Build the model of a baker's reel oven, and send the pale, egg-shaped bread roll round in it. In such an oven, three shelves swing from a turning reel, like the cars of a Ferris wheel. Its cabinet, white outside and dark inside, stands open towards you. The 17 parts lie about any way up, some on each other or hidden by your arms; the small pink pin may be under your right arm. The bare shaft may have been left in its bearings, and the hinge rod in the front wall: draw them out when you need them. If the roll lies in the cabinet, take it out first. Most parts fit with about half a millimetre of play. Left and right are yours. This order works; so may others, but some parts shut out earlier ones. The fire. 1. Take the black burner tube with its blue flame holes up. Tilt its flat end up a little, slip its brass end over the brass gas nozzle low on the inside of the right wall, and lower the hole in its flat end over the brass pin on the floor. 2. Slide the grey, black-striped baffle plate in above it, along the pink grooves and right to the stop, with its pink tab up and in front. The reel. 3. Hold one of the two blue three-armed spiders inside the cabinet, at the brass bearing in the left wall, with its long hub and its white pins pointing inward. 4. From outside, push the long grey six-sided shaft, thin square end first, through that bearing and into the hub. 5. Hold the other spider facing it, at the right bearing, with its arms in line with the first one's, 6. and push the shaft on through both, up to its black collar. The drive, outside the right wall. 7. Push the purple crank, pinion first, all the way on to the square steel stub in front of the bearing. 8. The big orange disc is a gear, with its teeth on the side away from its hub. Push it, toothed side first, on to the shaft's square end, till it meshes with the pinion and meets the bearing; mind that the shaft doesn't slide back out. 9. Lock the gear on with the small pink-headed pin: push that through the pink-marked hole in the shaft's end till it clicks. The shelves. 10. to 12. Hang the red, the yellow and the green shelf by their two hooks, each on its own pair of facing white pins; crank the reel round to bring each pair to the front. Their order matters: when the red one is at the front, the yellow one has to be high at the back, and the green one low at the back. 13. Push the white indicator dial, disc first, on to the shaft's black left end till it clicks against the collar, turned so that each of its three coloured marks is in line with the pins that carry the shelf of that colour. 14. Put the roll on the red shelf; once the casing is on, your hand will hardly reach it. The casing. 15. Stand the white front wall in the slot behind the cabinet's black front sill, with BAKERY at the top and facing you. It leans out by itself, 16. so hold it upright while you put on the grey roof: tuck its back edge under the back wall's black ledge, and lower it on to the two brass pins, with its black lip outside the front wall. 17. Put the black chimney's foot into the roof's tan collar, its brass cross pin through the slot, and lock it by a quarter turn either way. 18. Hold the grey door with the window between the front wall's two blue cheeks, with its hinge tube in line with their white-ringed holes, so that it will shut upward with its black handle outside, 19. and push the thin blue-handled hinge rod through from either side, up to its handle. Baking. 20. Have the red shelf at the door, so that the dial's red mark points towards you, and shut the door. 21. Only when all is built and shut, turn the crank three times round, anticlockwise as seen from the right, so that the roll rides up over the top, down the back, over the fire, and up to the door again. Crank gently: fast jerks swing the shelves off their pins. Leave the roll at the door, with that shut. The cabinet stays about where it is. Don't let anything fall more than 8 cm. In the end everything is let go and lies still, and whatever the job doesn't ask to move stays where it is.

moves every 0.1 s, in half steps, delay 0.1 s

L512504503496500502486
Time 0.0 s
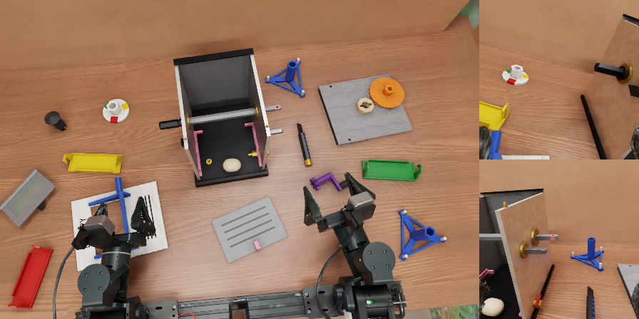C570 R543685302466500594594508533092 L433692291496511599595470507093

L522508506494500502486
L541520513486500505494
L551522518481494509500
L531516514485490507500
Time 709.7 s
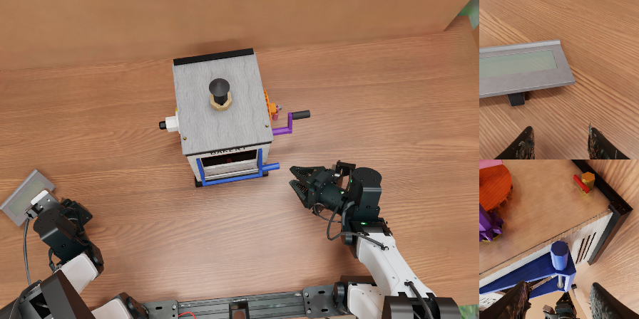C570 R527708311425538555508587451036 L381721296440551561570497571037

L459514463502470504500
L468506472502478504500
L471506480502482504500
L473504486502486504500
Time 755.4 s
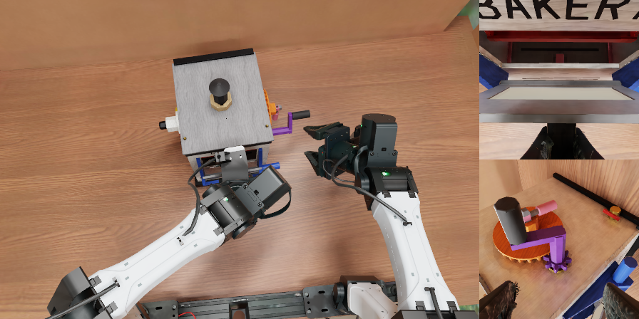C570 R534687327443562554513571431054 L494694304491582556598499517017

R506484555492500493500 L493480536
R503494538494500494500 L494482530
R500498532496500496500 L494484530504498502500
R498502528494502498500 L494484530
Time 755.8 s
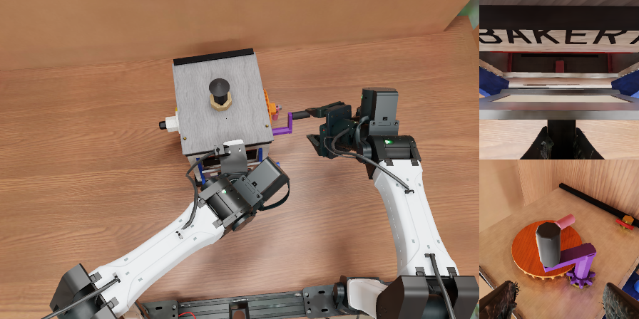C570 R535685335445566551513567427054 L494693306491583555598499517017

R496506526494502498500 L494484530
R495506516 L494484530504498500500
R493504508 L494484532502498500500
R492502503 L494486534
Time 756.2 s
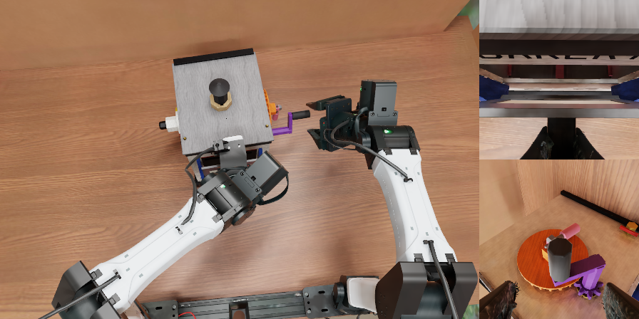C570 R536685339447568551512565425054 L494692308492583554598499517017

R492502503 L493486536
R494502504 L494486532502500502500
R496502502 L494488530
R496502502 L496488524
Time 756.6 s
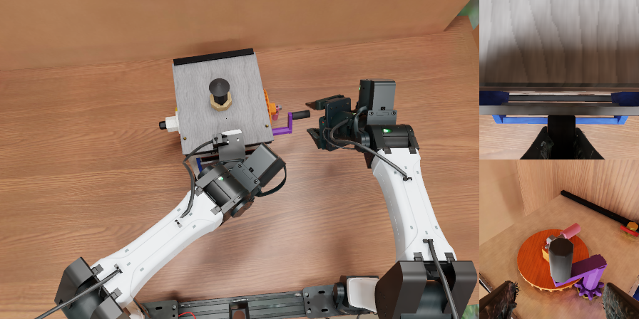C570 R536685339447568550513565425054 L493692311492584553598499517017

R496502502 L497490520
R496502502 L497490518
R496502502 L497490516
R496502502 L497490516
R496502500 L497490516
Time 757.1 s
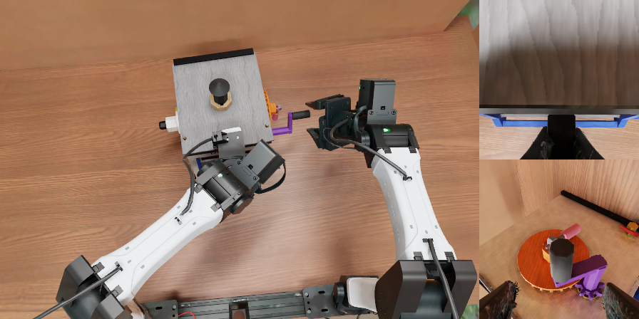C570 R536685339447568550513565425054 L493692312492584553598499517017

L497490514
L497490510
L497490508
L498490506
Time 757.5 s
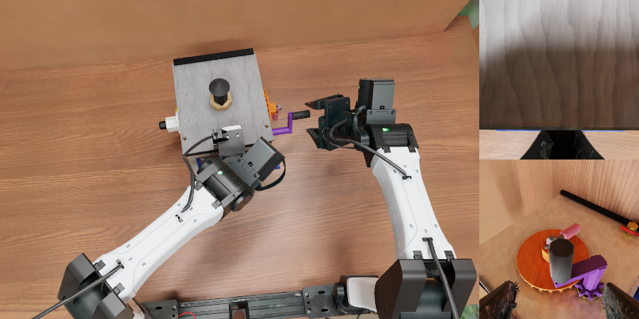C570 R535685339447569550513565425054 L493692313492584553599499517017

L498492506
L498492506
L498492506
L498490506
L498492504
L498492504
L498492504
L498492504
L498492504
L498492504
L498492504
L498492504
L498492504
L498492504
L498492504
L498492504504498500529
L498492504504498500528
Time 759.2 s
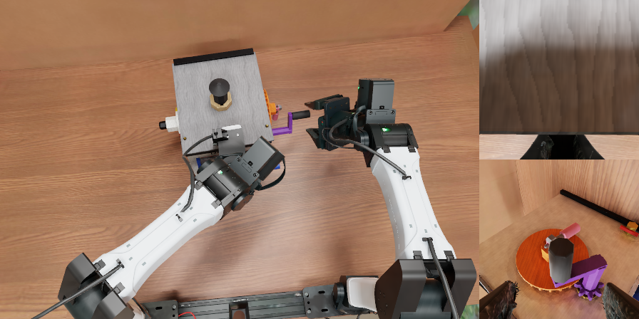C570 R535685339447569550514565425054 L493691314491583554598499518024

L499506492496500500514
L501520482490504499500
L506522478488504497500
L506522476488504497500
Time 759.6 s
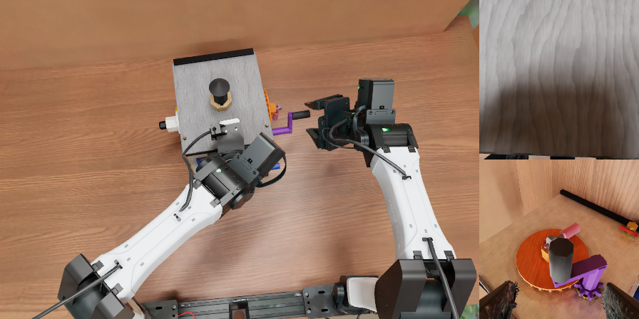C570 R535685339447569550514565425054 L492688316489580559598499520044

L508522475488506497500
L508522475486506497500
L511516465486506497500
L511510457486506495500
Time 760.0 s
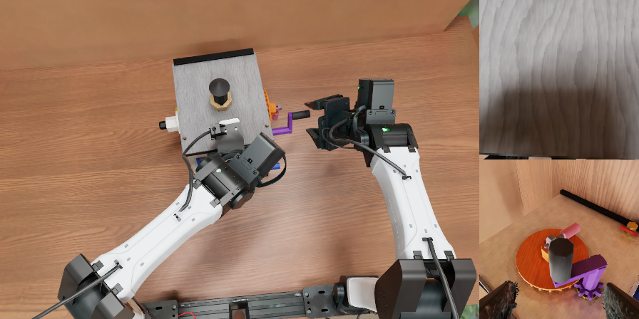C570 R535685339447569550514565425054 L492688316488580559598499520044

L512498443486506495500
L515486431488504495500
L519476427490510493500
L515474429492514493500
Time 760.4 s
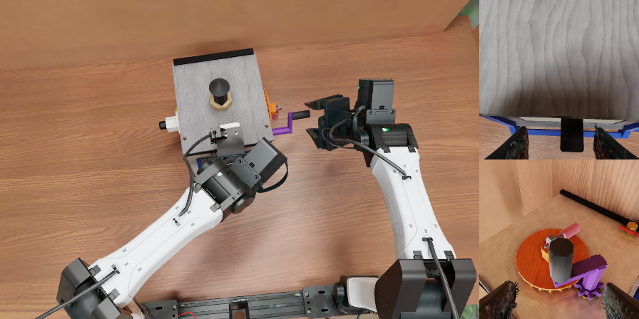C570 R535685339447569550514565425054 L492686312487580558598503519044

L503486434492522497500
L494498439492532501500
L484518441491542511500
L480538440491552519500
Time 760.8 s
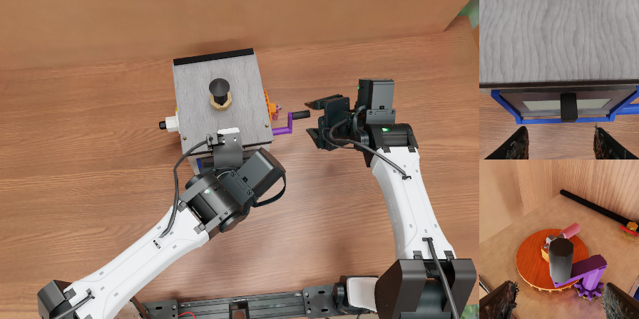C570 R535685339447569550514565425054 L491677307493577563599499512044

L480550442490556523500
L478552444490560527500
L478554442492560527500
L480558444492562527500
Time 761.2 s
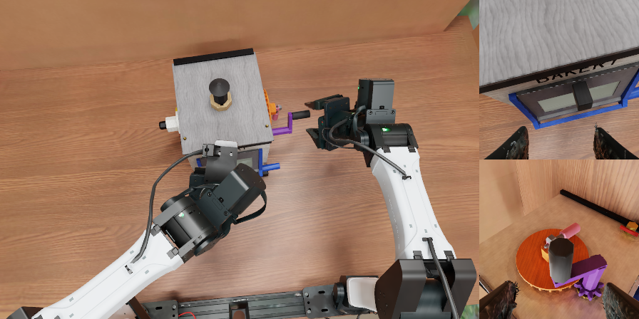C570 R535685339447569550514565425054 L487677303501572569599508491044

L480562444494560530500
L482566447494560532500
L484570447496560532500
L486572447498560532500
